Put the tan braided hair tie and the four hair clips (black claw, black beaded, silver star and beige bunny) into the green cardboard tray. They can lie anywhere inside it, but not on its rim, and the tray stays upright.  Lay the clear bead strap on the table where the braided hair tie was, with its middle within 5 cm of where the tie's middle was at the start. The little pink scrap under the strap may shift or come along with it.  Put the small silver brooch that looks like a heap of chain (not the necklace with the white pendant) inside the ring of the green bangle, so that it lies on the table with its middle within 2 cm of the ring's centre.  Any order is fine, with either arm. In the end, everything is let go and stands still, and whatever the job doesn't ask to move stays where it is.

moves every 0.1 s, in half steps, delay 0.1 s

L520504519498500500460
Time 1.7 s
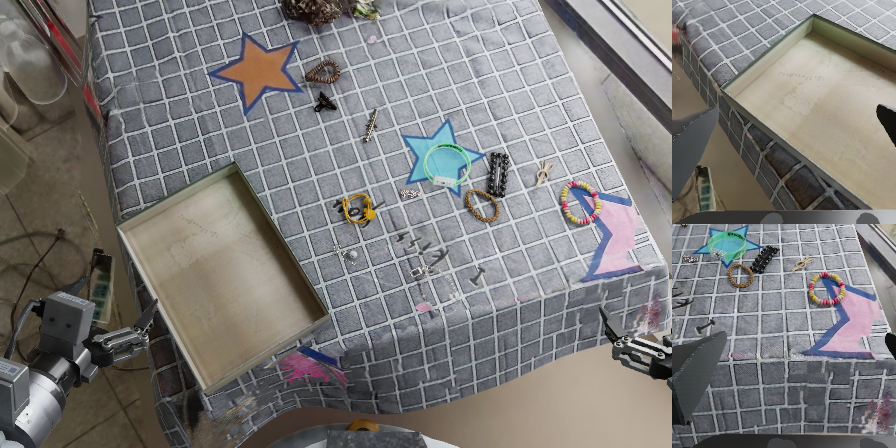C571 R601704296481558579597500523099e592658148 L436706302525557578595502468098e427662156

L539508537496500500460
L571508565494500502460
L589514581492500503461e395546615
L606508592492502501473e313494673
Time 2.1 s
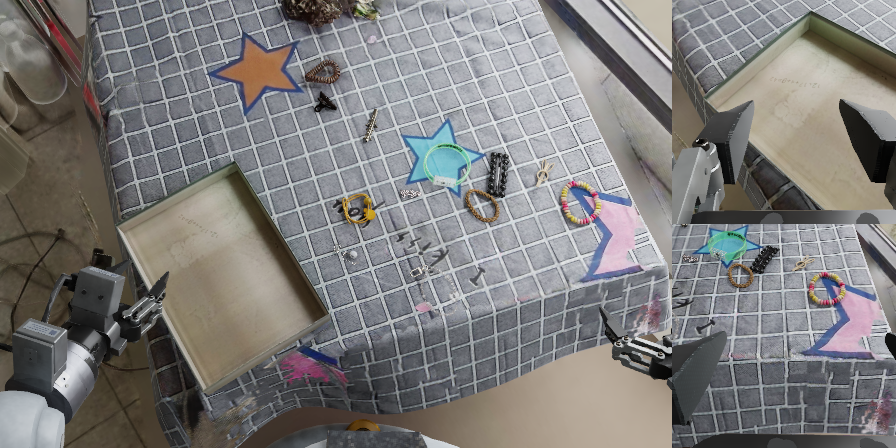C571 R601704296481558579597500523099e592658148 L447709314523561576596501470045e416668172

L603522586486502505485
L603528588483502507500e363480766
L602528594483502509500e427496773
L596526601485500511500e486506758
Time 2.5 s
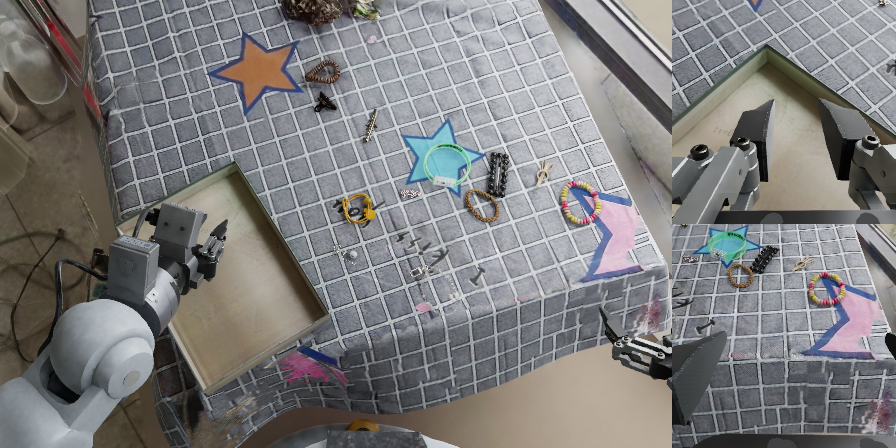C571 R601704296481558579597500523099e592658148 L470714333522570568596499470031e393669220

L601524606485498509500e529510740
L603522612487498509500e560508722
L599518612487500507500e579500692
L591520605487498507500
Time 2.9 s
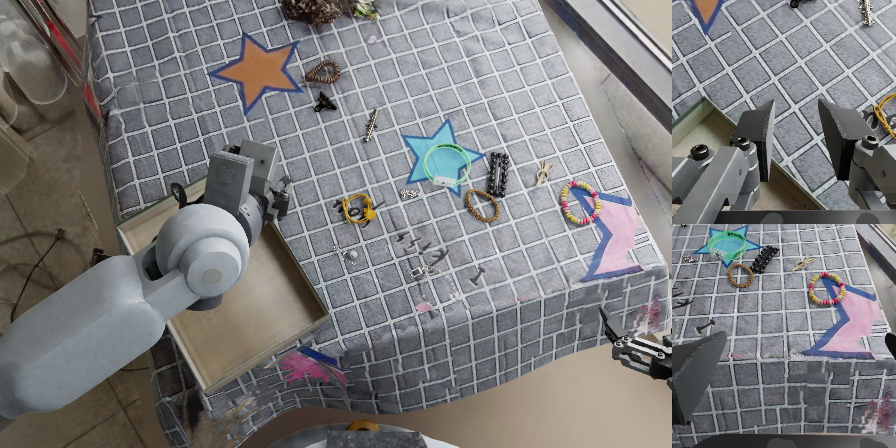C571 R601704296481558579597500523099e592658148 L490718350520577560596499471031e401670257

L582522602489496507500
L588526597486498505500e600472626
L582528600487496507500e604458618
L572538597491494507500
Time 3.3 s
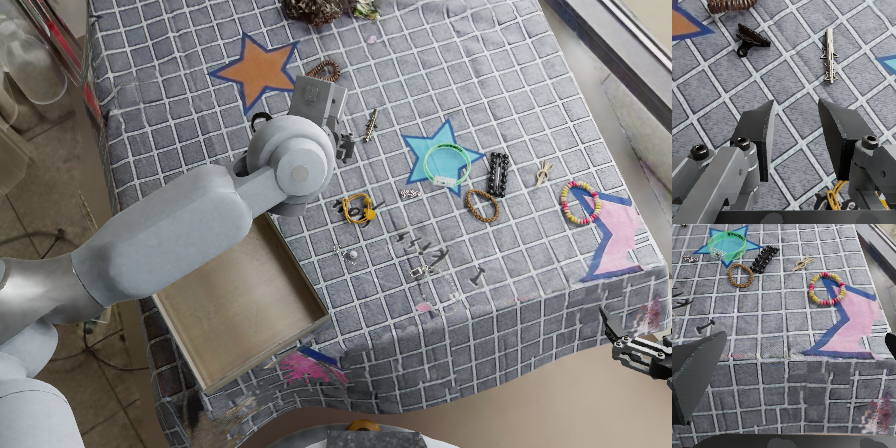C571 R601704296481558579597500523099e592658148 L513723372516584552596499472031e423667284

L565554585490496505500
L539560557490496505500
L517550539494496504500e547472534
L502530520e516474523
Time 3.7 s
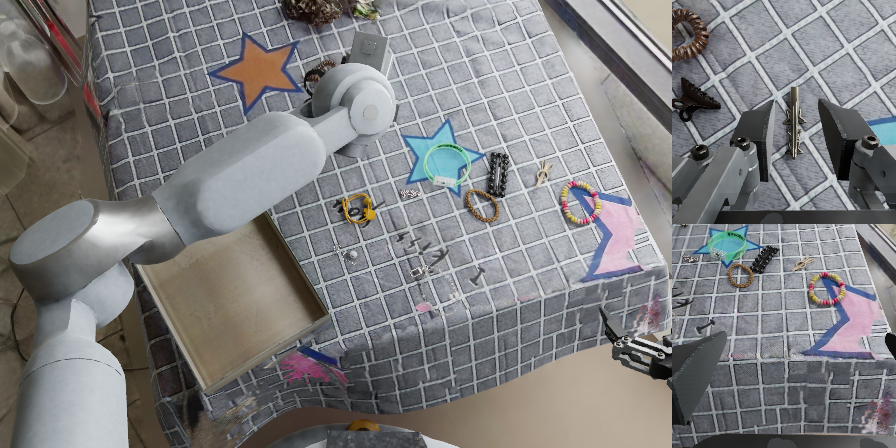C571 R601704296481558579597500523099e592658148 L522732381515587548596499473031e437664294

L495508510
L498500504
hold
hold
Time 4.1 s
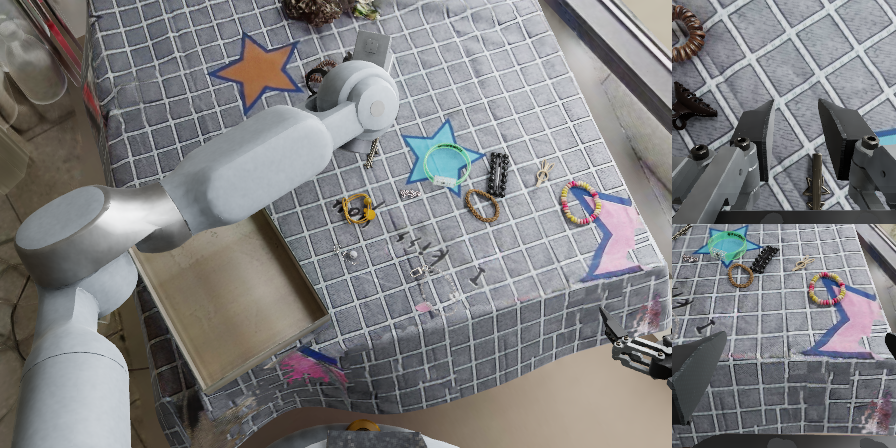C571 R601704296481558579597500523099e592658148 L522733383513587548596500474031e438662296

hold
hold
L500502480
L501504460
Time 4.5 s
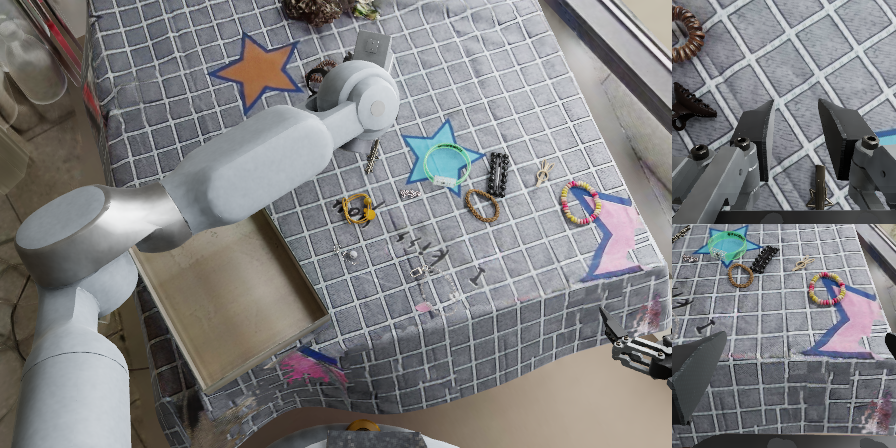C571 R601704296481558579597500523099e592658148 L521733382513586549597500474031e437662295

L505512435
L510516425e469492494
L510528443e478480504
L504530472
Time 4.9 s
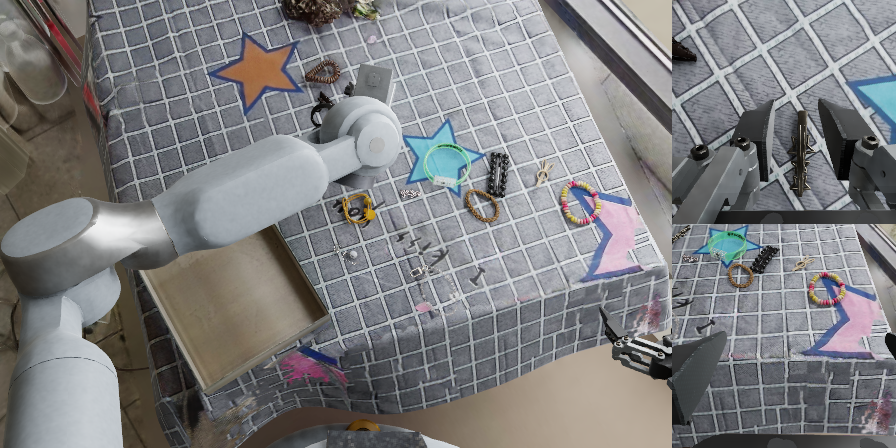C571 R601704296481558579597500523099e592658148 L523737370513587548596500474031e434663293

L497528490
L498526494
L496518498500500502470e499478514
L498510498500502502470e499468518
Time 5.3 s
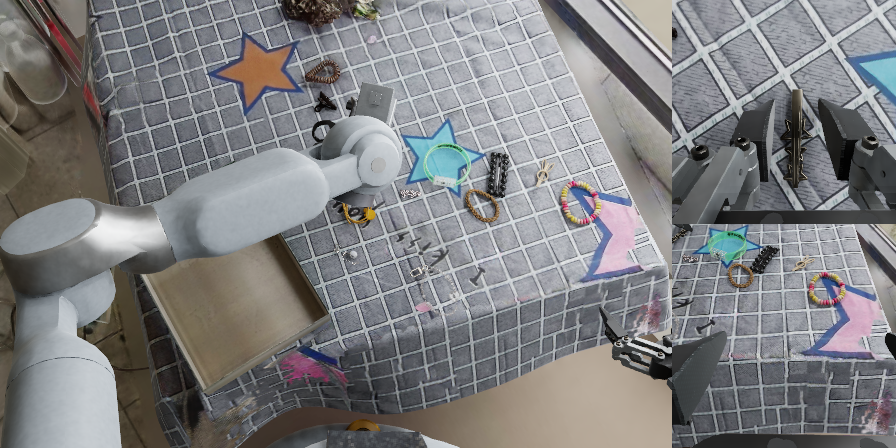C571 R601704296481558579597500523099e592658148 L523741368514587548596499473020e433662294

L494502500500502502481
L496502500500500500488
L498494500500498500488
L498486500500500500488
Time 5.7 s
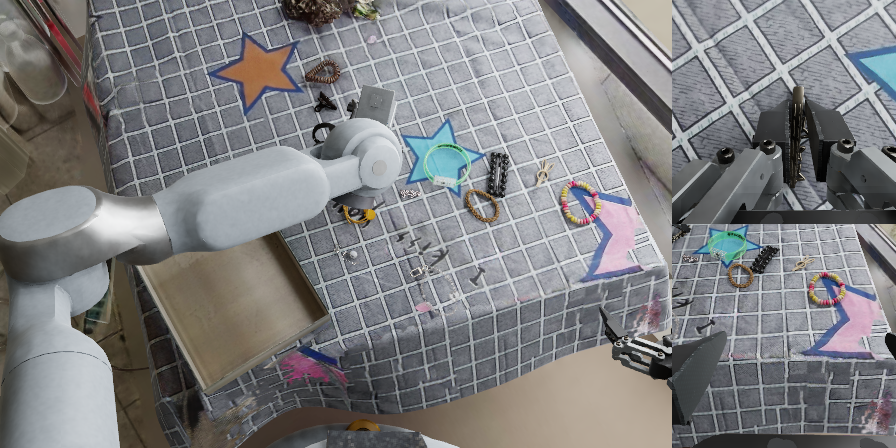C571 R601704296481558579597500523099e592658148 L522741368513587548596501473013e432658296

L500462500
L500440502e489460517
L504442504e491454519
L502454504
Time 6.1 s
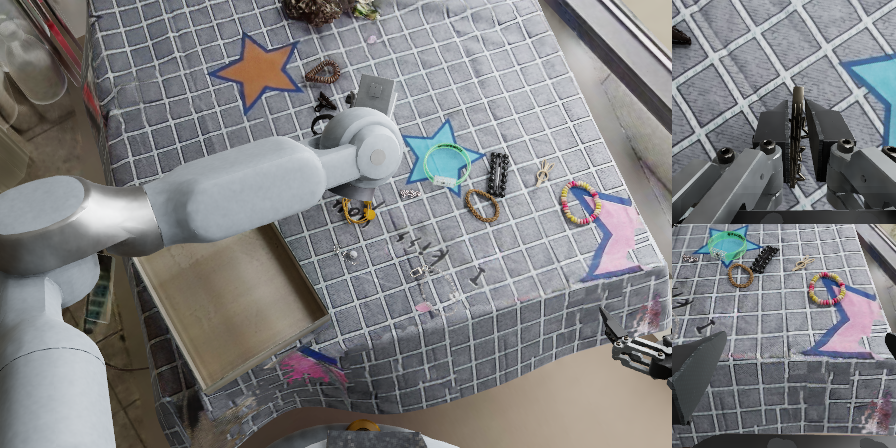C571 R601704296481558579597500523099e592658148 L523732369514586548596500473013e431654297

L498480498
L500494498
hold
hold
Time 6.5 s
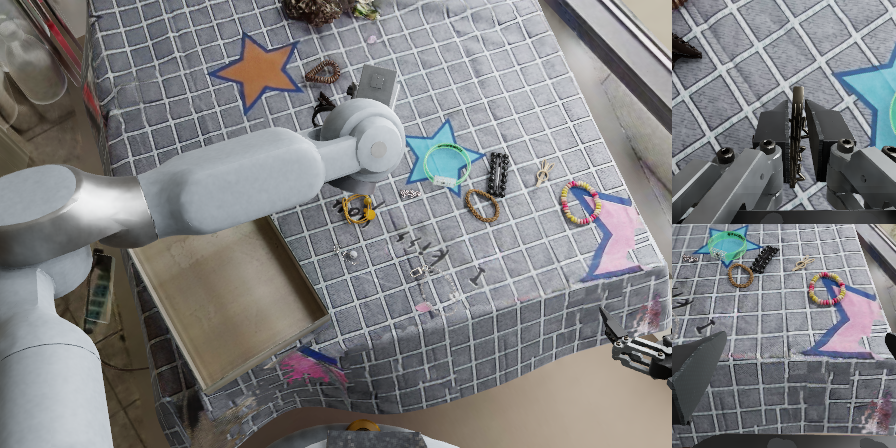C571 R601704296481558579597500523099e592658148 L523730368514586548596500473013e429651298

hold
L483480491
L469460484
L435462467
L408478447e402470458
L386494433e389470439
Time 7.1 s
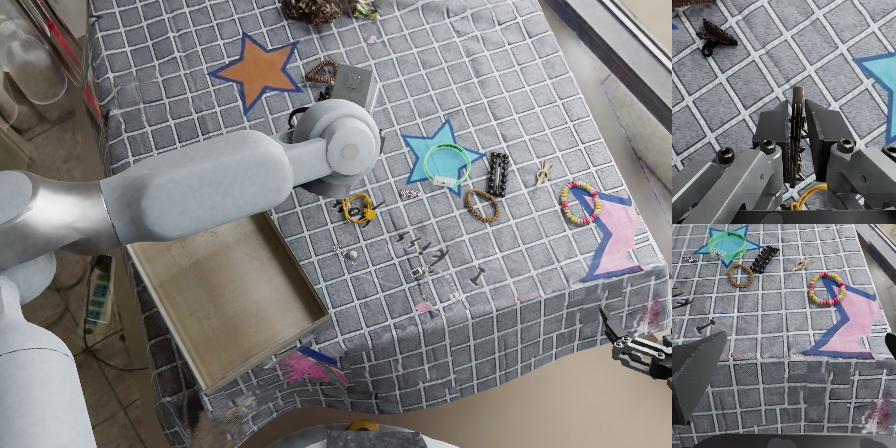C571 R601704296481558579597500523099e592658148 L508724362513587549596501474013e417647292

L390496428
L390498427
L390502425
L390510427
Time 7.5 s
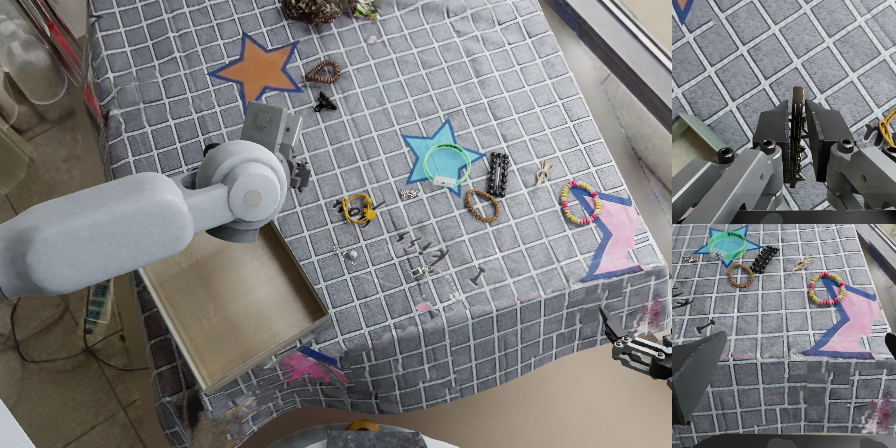C571 R601704296481558579597500523099e592658148 L483723349513586549596501473013e395641275

L390520427
L417554442
L447584460
L476578476496502500514
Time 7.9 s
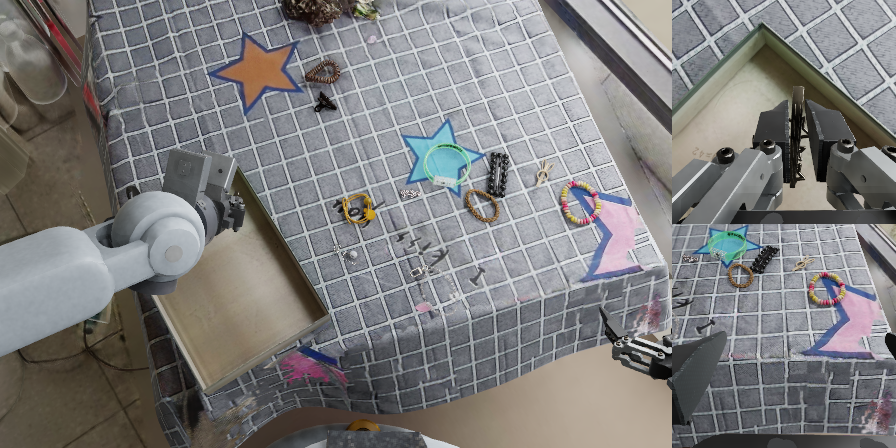C571 R601704296481558579597500523099e592658148 L466732339514586549596500472013e383637260

L485558489496500502514
L498526500500500500511
L500512498
hold
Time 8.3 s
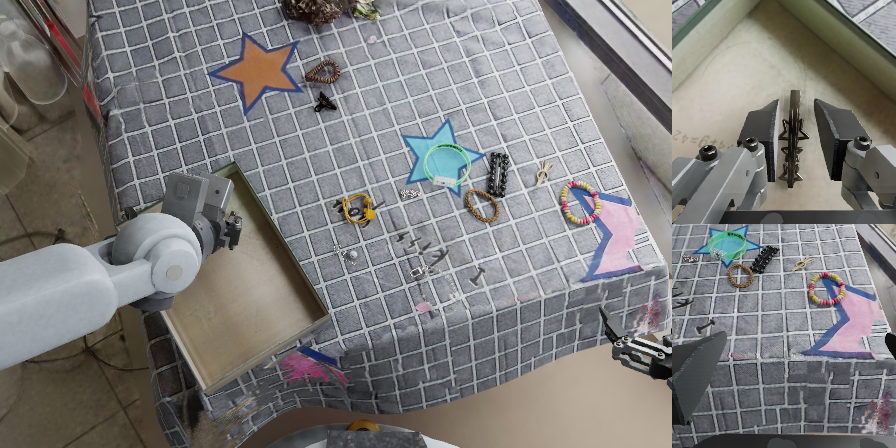C571 R601704296481558579597500523099e592659148 L464739338514587548596500472025e383639259

hold
hold
R489510519496504500460 L498476498
R481520540494506500460 L496450496500498500500
R459526569490508499460e553558566 L471416494506488500540
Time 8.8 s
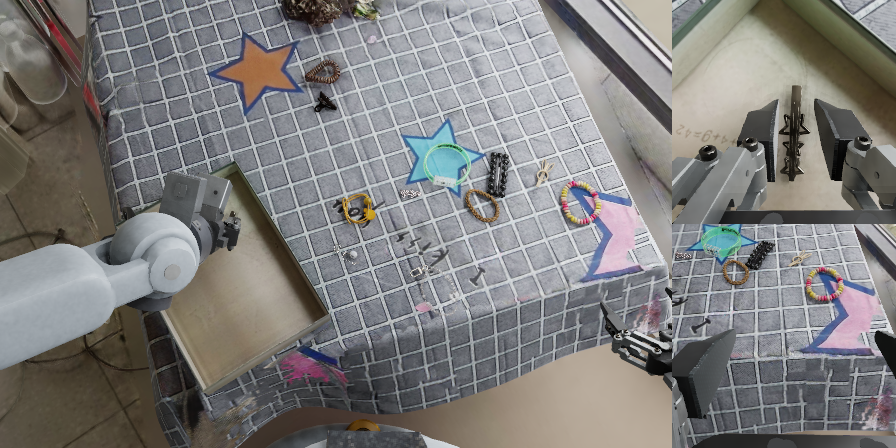C571 R600706299484560578598501519069e599661153 L463735337513587548596501473025e382636256

R453538588484512499477e650514598 L449402486510478499540
R436540599482512501489 L418420474514472499540
R438560599474516498500e714472714 L401440466514472497540
R436574605468520497500e661502760 L384460455512470499531
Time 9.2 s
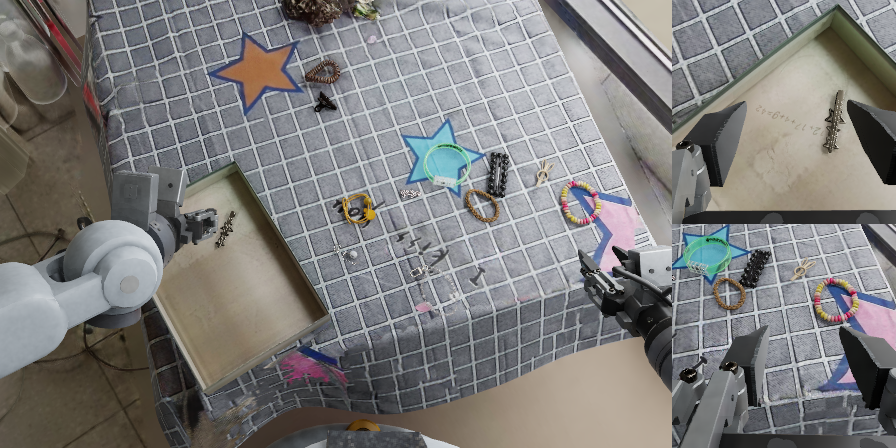C571 R591712317491567574600505508047e620665177 L445720332503583556600502493080e376627241

R439578611465522493500e596530779 L384462457512468499518
R445578615465522491500e532548772 L390470457510472499506
R445570621467522491500e478556749 L395472460508474499500
R447558619473518494500e444550707 L417480466506482500500
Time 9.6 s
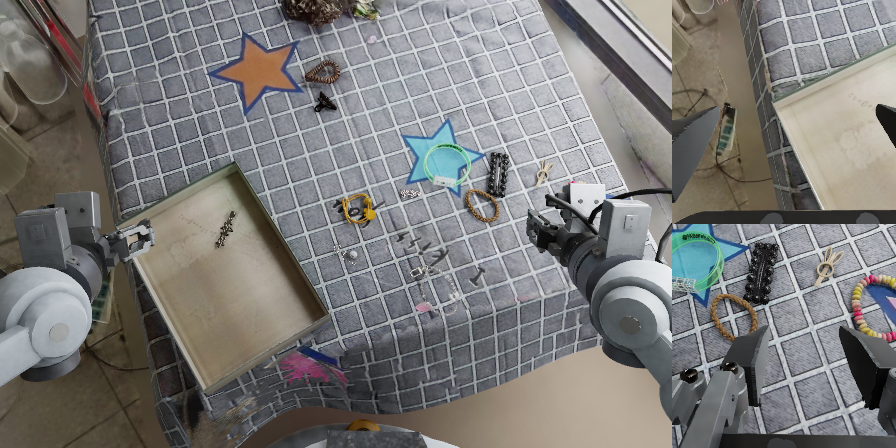C571 R580726337503582558600503491047e631672217 L421712325490578562599501514098e373616221

R450546606482514497500 L442484477504490500500
R470536573488510497500 L473494486e505470482
R476528550492506499500e476496572 L492498497e502482502
R494516525e499484540
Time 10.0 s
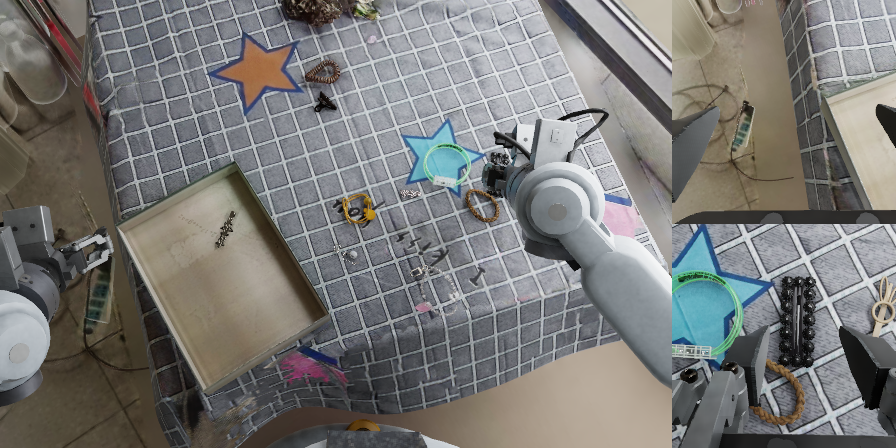C571 R571733354508587549599501483047e622678244 L413710322487577563598501519098e374610213

R503506508
R502504500
R502500500
hold
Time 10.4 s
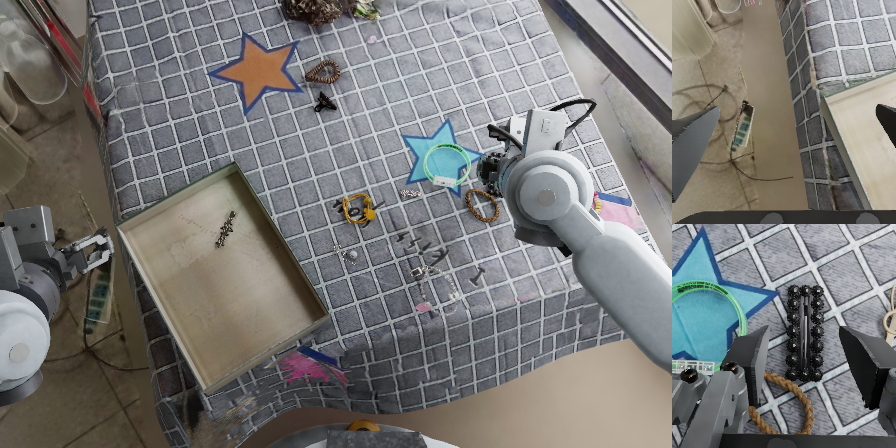C571 R572734355508587549599500483047e622677247 L413710322488577563598500519098e374610213

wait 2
R502516502
R504532504
R506542500e517480507
R504542500e523474512
R506528502
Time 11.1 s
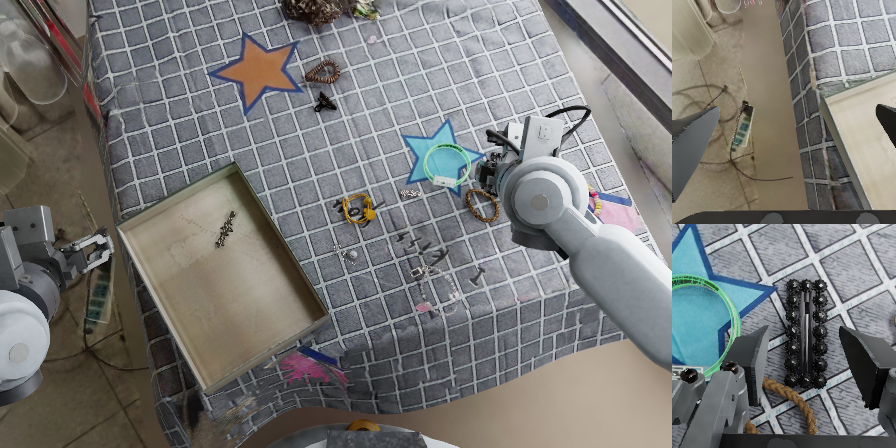C571 R572740355508587549598500483047e623675248 L413710322488577563598500519098e374610213

R502518500
R500508500500500500460e517476515
R498506500500500500460e522468518
R504506498500498498466
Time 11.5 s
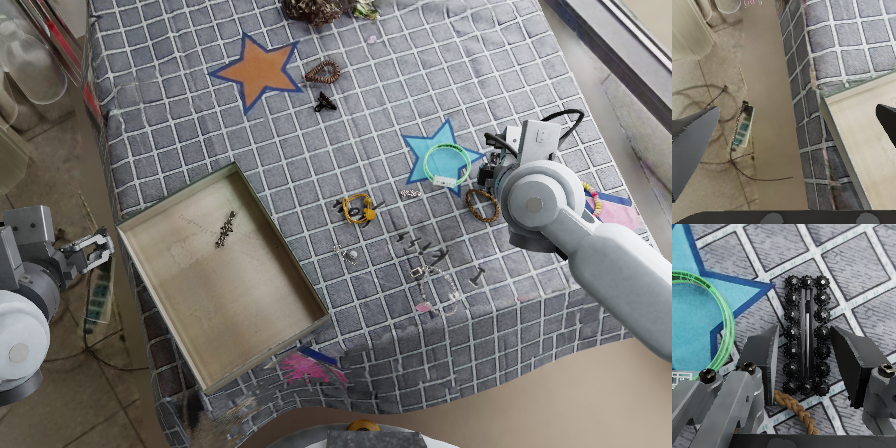C571 R572742356509587549598500482029e625672250 L413710322488577563598500519098e374610213

R500506496500498500472
R500498496498500500472
R500490496498500500472
R498466498
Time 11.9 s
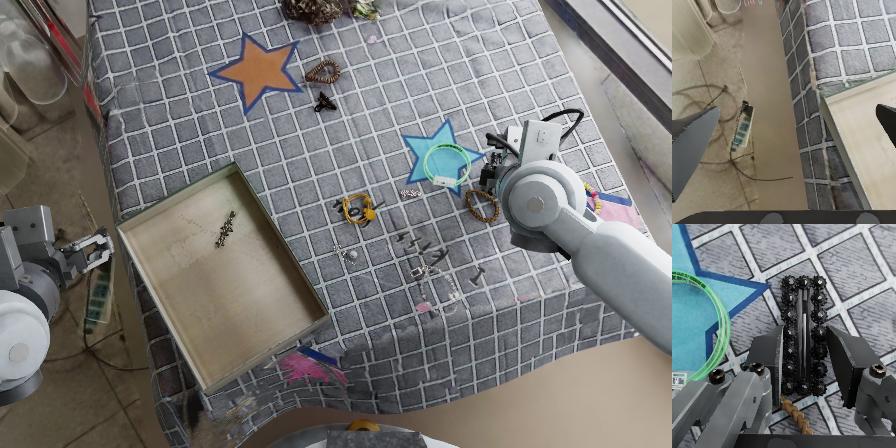C571 R573742355509587548598500483029e628669252 L413710322488577563598500519098e374610213

R498442502e524460520
R498438506e526454524
R500452506
R496478500
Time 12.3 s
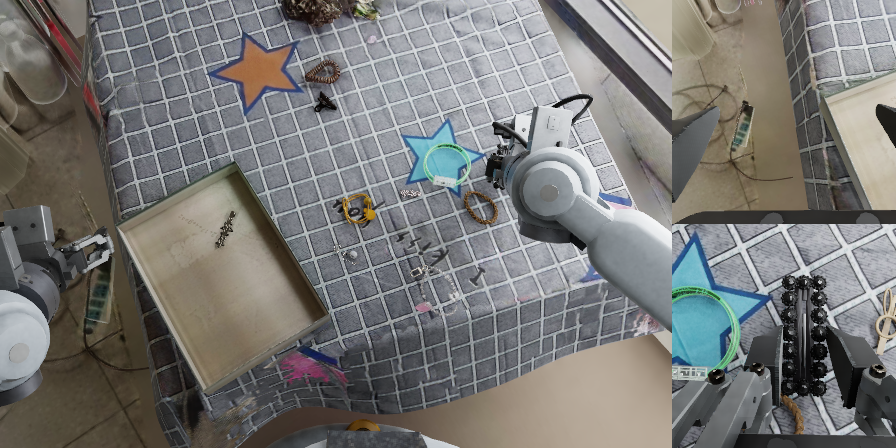C571 R573732355508587549598500483029e630664254 L413710322488577563598500519098e374610213

R496490502
R498496500
R498496502
R498496502
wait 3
R485480493500496500490
R471460484500492500490
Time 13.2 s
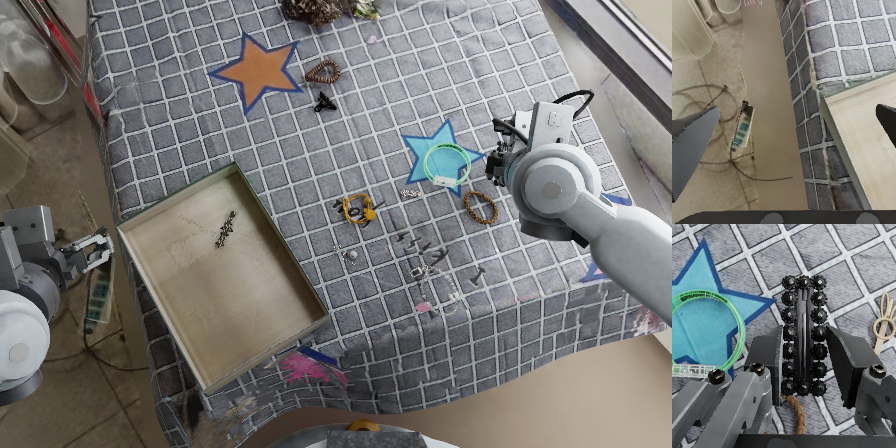C571 R572730355508587548599500484029e630663255 L413710322488577563598500519098e374610213

R429462468502486500490
R398478452502480500490e490492527
R371494436500474502490e481496536
R374498434500474500490
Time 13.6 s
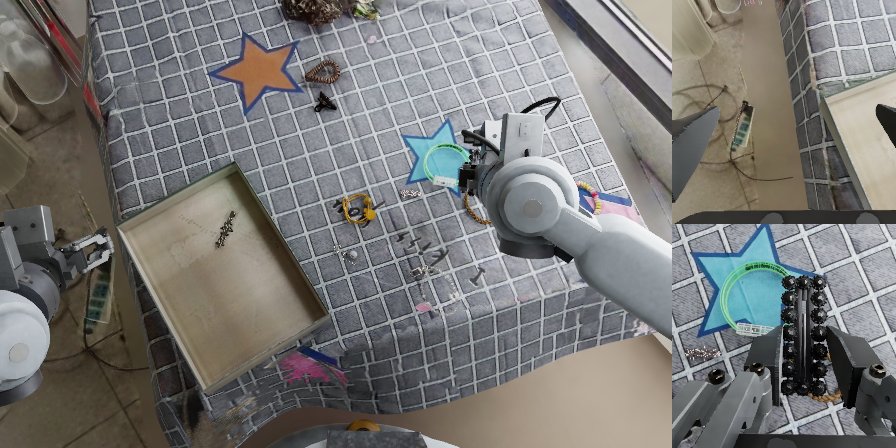C571 R554725346502587550600500496029e627664259 L413710322488577563598500519098e374610213

R370500434500474500490
R370500434500472500490
R372502432500472500490e451512544
R374502432500472500490e448506550
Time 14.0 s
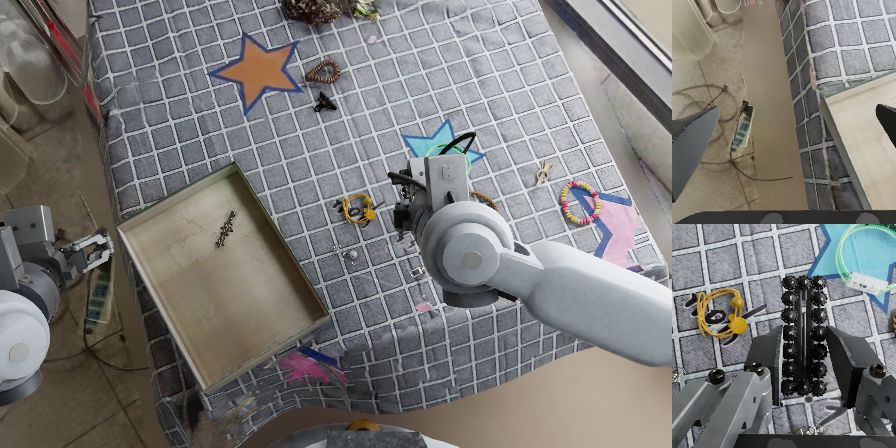C571 R528725333493587549599500515029e618668266 L413710322488577563598500519098e374610213

R374500434500472500490
R374500434500472500490
R375500436500472500490
R377502436500474500490e418506549
